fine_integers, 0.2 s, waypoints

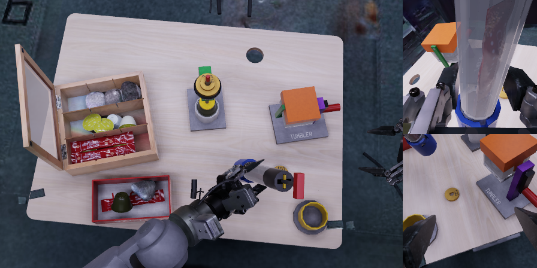R 455 -344 192, 15 71 -69, 97 -23 -2, 88. L 390 -123 189, 64 -67 -39, -77 -51 -39, 41. Camera 169 -5 1165, 29 3 -96, 9 -100 0
45483,-34368,19157,-19681,-15393,-8270,8773,38967,-12319,18946,20006,-14290,16047,4053

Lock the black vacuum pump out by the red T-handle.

45986,-36491,19176,-19702,-15933,-8041,8819,38128,-14611,18384,19751,-13913,15506,0
